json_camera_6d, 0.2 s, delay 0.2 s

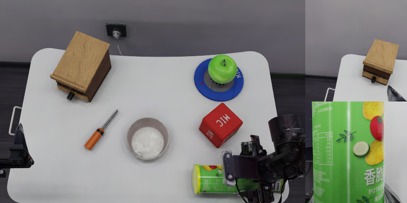R 210 188 814, -42 40 81, 0 -89 45, 67. L -312 57 674, 1 -80 60, 100 -2 -3, 87. Camera 865, 2 -43 -90
{"right": {"position": [0.210, 0.188, 0.814], "rotation": [-0.906, -0.192, -0.378, 0.003, -0.894, 0.448], "gripper": 0.067}, "left": {"position": [-0.312, 0.057, 0.674], "rotation": [-0.034, -0.602, -0.798, 0.999, -0.015, -0.030], "gripper": 0.087}}

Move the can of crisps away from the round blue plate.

{"right": {"position": [0.208, 0.192, 0.823], "rotation": [-0.902, -0.192, -0.387, -0.003, -0.893, 0.450], "gripper": 0.056}, "left": {"position": [-0.312, 0.057, 0.674], "rotation": [-0.034, -0.601, -0.798, 0.999, -0.015, -0.031], "gripper": 0.087}}
